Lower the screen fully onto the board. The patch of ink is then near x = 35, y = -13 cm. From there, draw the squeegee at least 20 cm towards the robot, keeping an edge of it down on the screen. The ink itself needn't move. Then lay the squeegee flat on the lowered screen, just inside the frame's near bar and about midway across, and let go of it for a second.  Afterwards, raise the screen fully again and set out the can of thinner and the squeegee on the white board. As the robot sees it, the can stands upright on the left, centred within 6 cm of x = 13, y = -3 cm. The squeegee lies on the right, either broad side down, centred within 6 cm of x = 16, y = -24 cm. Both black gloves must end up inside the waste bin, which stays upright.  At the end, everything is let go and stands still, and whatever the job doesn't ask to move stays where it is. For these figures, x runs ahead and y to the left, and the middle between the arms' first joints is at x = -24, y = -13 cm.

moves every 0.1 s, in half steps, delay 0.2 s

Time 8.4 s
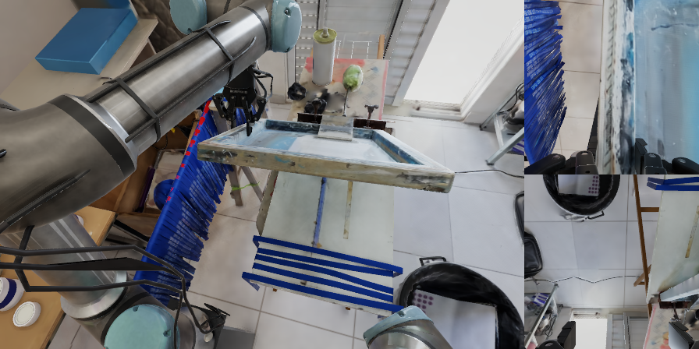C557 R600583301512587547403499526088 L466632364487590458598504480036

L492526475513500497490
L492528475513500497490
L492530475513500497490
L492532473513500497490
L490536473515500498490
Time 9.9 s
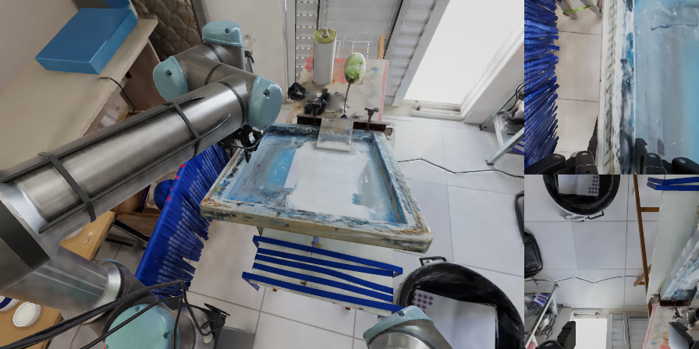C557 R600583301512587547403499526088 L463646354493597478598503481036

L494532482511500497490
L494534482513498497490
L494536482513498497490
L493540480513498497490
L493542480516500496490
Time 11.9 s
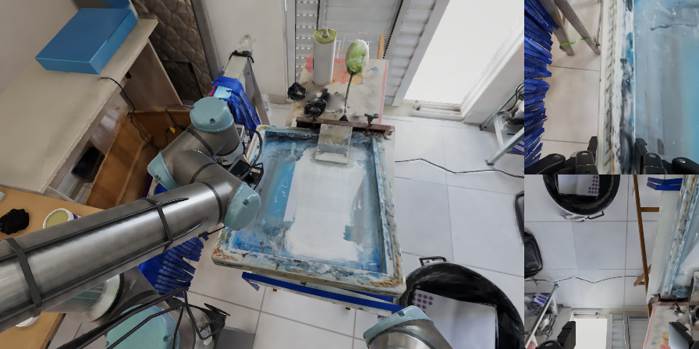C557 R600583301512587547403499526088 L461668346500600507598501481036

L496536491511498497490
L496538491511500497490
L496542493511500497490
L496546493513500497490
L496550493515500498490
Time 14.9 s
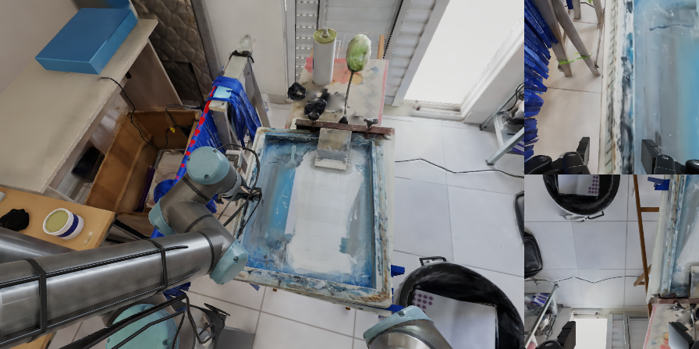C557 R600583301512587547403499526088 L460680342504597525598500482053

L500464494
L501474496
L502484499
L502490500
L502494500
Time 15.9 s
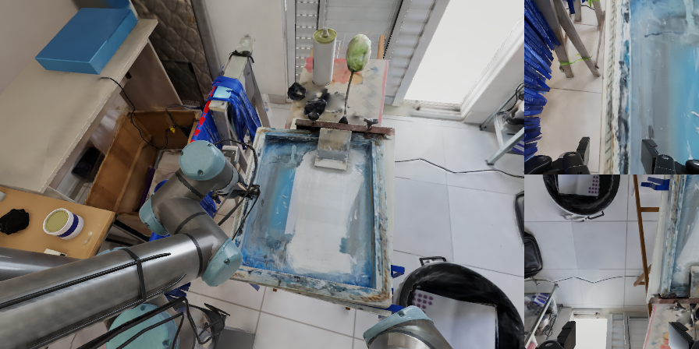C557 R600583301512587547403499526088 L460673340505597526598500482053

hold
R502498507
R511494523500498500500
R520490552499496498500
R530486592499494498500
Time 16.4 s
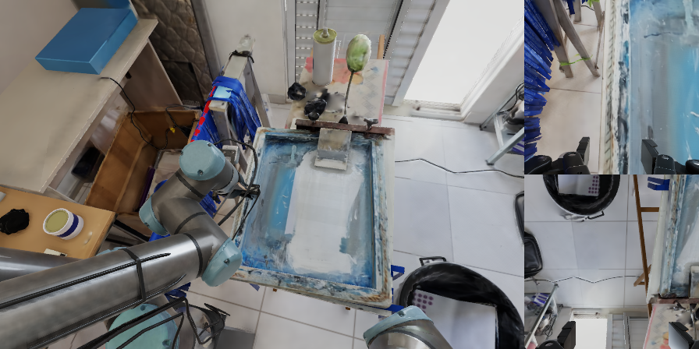C557 R600583301512587547403499526088 L460673340505597526598500482053

R535486639499492496500
R530490689500490494500
R515502741502488492500
R507506702501490494500
R478522740504488493500
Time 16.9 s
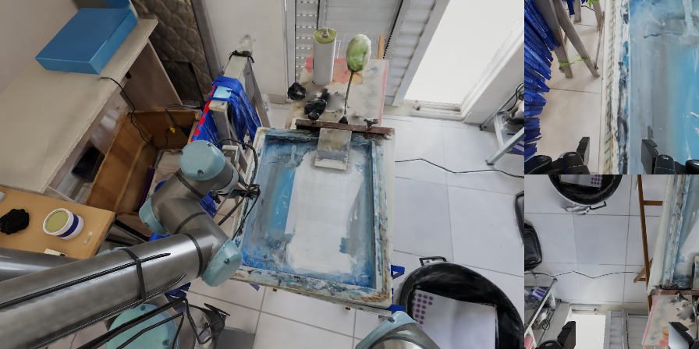C557 R605581316512587547403501523088 L460673340505596526598500482053

R442542776506488493500
R442538727505490495500
R399560767509490496500
R414550699507492498500
R366574736511490497500
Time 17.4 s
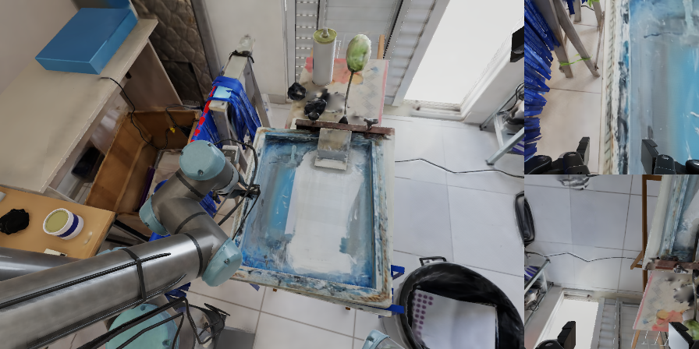C557 R602584352512586549401504517088 L460673340505597526598500482053

R391560679509492498500
R336586716513490499500
R366570664509494498500
R309596693512492501500
R346578645510494501500
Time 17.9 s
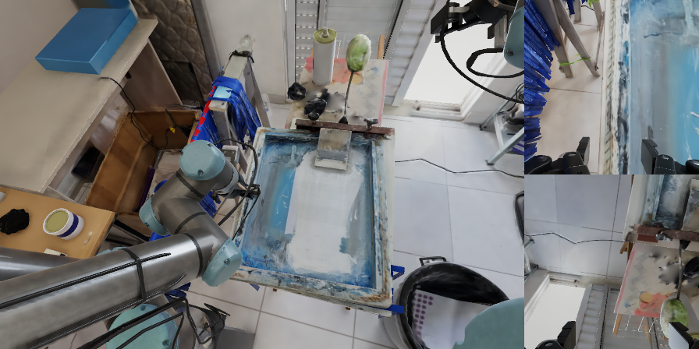C557 R585594384511583554401504512088 L460673340505597526598500482053

R292604662512492501500
R336582619510494502500
R290604630512492503500
R338580595510494502500
R302598596511494505500
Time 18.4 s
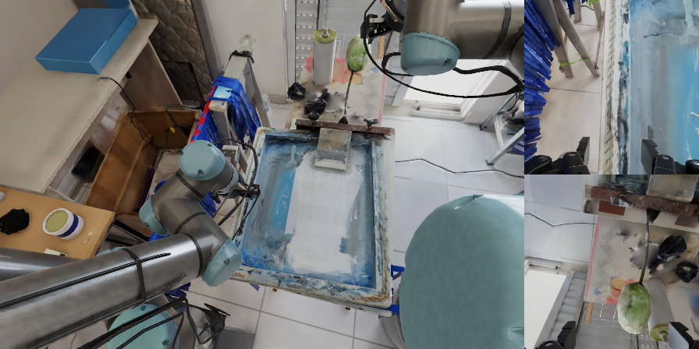C557 R559607408508580559400504509088 L460673340505597526598500482053

R288606589511494505500
R329586566509496504500
R335582555509496504500
R373564538507496504500
R411546525
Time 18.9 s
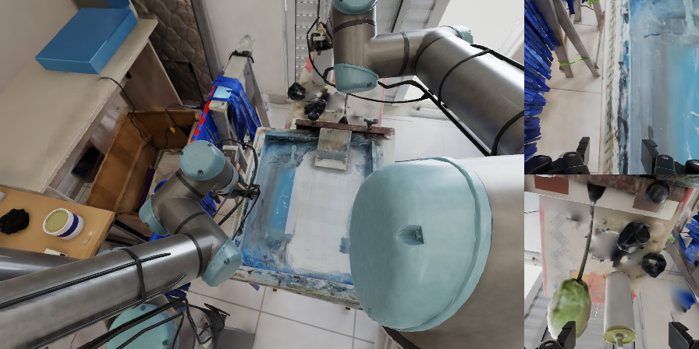C557 R530621422505577564400501506088 L460673340505597526598500482053

R445530515
R469516509
R484510504
R493504502
hold
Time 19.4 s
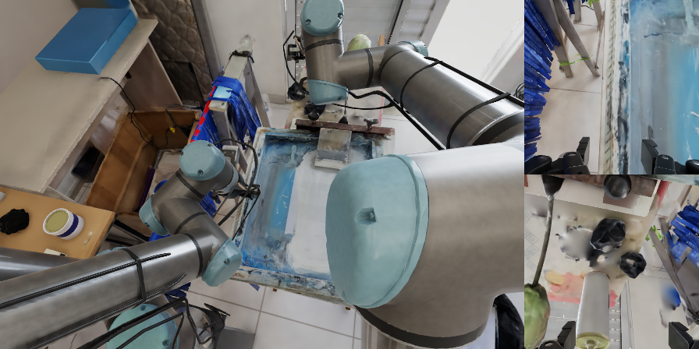C557 R517627426503575566400500505088 L460673340505597526598500482053

hold
R504498499
R505498497
R505498497
R505498497
R504498499
R502496499
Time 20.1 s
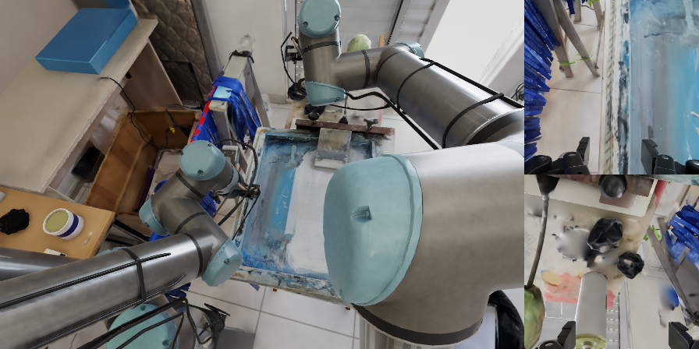C557 R516628426502575566400499504088 L460673340505597526598500482053

R502496500
hold
hold
hold
hold
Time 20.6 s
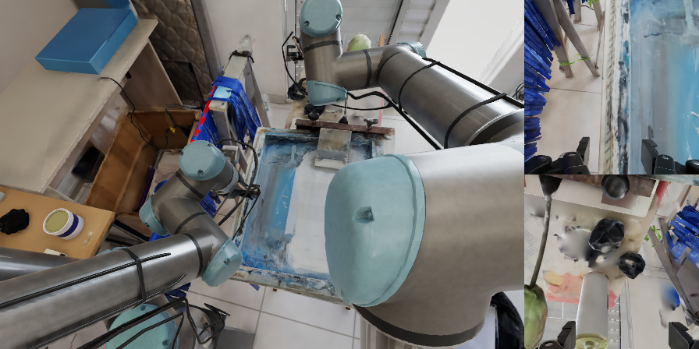C557 R517628426503575566400500505088 L460673340505597526598500482053

R499506506498502501500
R501526521491508504500
R502554542483518510500
R507594562471528515500
R509630577462540521500
R514660582453550523500
R518684577449560524500
R521700563445564521500
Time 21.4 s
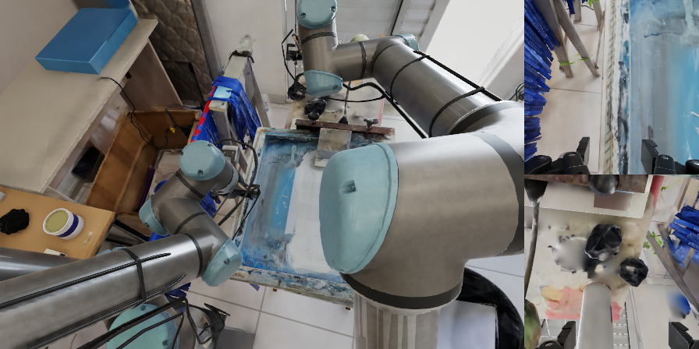C557 R518636433504582557401494515088 L460673340505597526598500482053

R524704545446568519500
R525698525447566513500
R523680506452560511500
R520654493459552506500
R516616487470538503500
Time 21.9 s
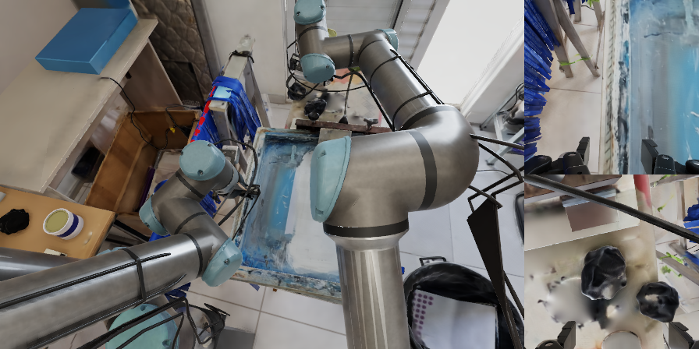C557 R520664442509595531412492548088 L460673340505597526598500482053

R511578488481526501500
R506548491488516499500
R503530495494508500500
R502518499
R500514498
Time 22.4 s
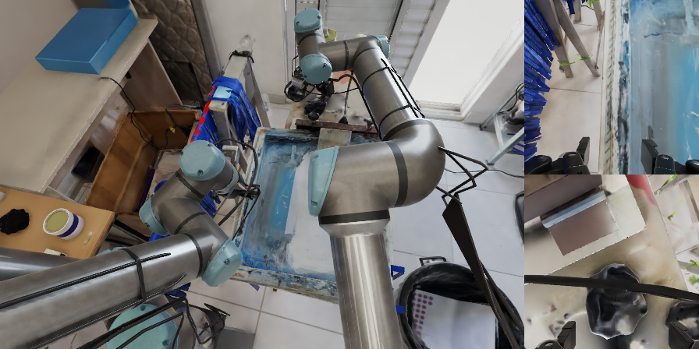C557 R522679441511598515423499564088 L460673340505597526598500482053

R500510500
R500508500
R500506500
hold
hold
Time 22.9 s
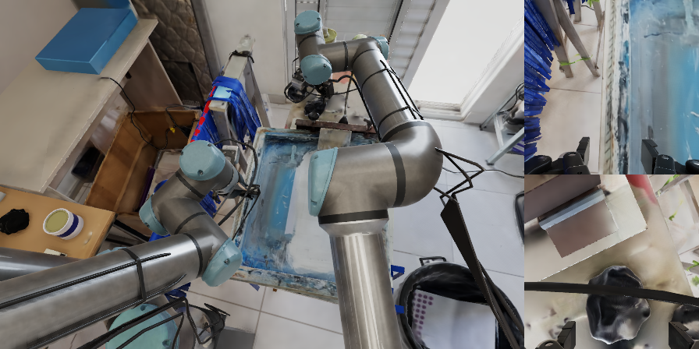C557 R523681441511598513424500565088 L460673340505597526598500482053

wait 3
R500510500498496501500
R502522499496490501500
R502526499495490503500
R502534500495486503500
R502540500495486505500
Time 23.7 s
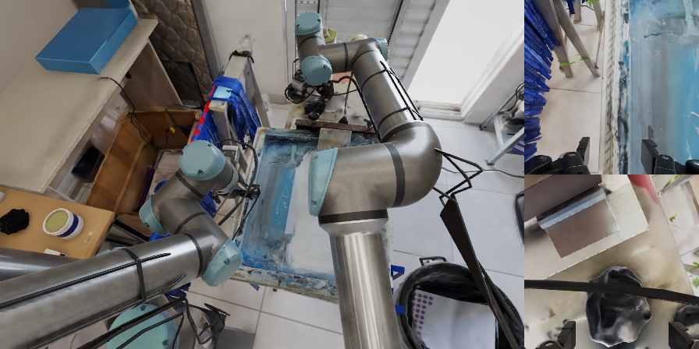C557 R523682441510599513423500564088 L460673340505597526598500482053

R502538500495486505500
R502536500495488503500
R501536502497492503500
R501534502498494501500
R501534502
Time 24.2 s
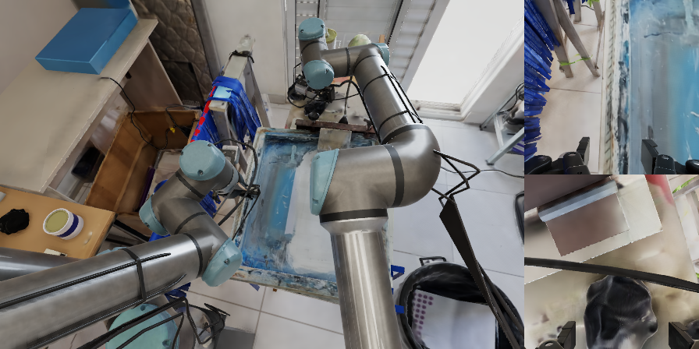C557 R523688441508599511419500559088 L460673340505597526598500482053

R501532502
R501530502
R501522502500500500460
R502516500500500500460
R502510500500500500460
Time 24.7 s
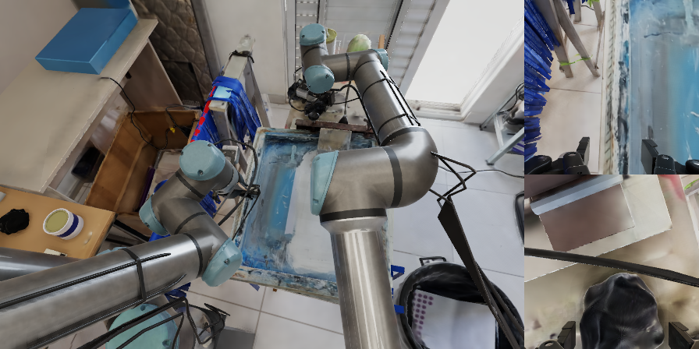C557 R523693441507599510418500557088 L460673340505597526598500482053

R500506500
R500504500500500500460
R500504498498500500460
R500504498498500500460
R500504498498500500460
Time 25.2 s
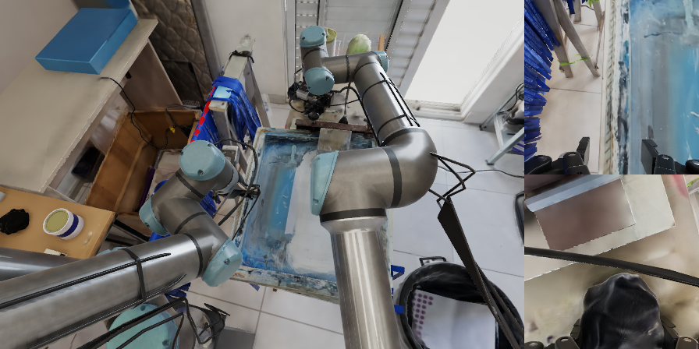C557 R523694442507599511418500557071 L460673340505597526598500482053

R500504498
hold
hold
hold
R500492498
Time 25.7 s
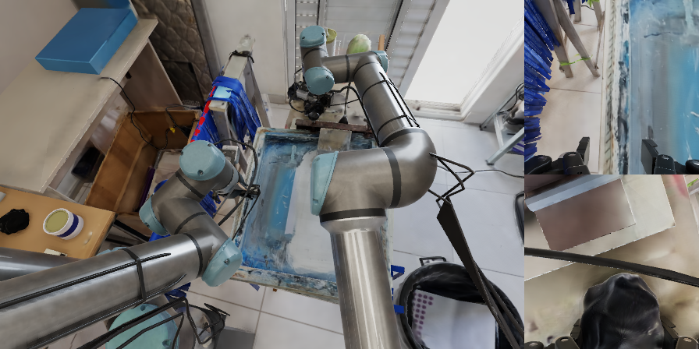C557 R523694442507599510418500557071 L460673340505597526598500482053

R499480496
R497470495
R497458497
R496446499
R496440501
R496438501
R496438501
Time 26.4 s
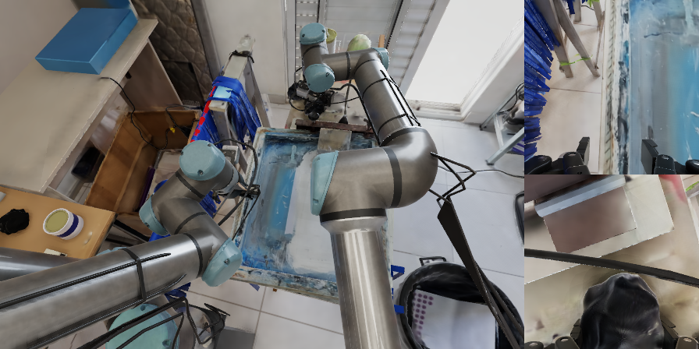C557 R523691441507599509418501557071 L460673340505597526598500482053

R496438501
R496450501
R498462501
R498472501
R498480501
